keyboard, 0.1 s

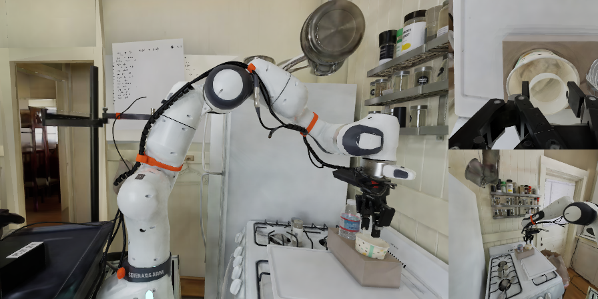R 455 282 645, -1 100 -1, 0 1 100, 44. Camera 491, 0 9 100, 100 -4 0

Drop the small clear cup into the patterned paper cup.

> r1
